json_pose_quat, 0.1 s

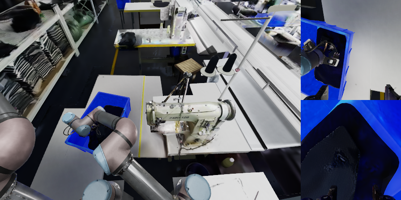R 452 458 129, 11 -16 -98, -52 83 -19, 58. L 399 746 522, 28 -34 -90, 10 94 -33, 88. Camera -69 -17 1158, 64 -2 -77, -5 -100 -1
{"right": {"position": [0.452, 0.458, 0.129], "rotation": [0.030, -0.276, 0.956, -0.091], "gripper": 0.058}, "left": {"position": [0.399, 0.746, 0.522], "rotation": [0.150, 0.027, 0.973, -0.171], "gripper": 0.088}}

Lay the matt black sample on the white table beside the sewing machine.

{"right": {"position": [0.452, 0.457, 0.125], "rotation": [0.029, -0.276, 0.956, -0.091]}, "left": {"rotation": [0.149, 0.027, 0.973, -0.172]}}
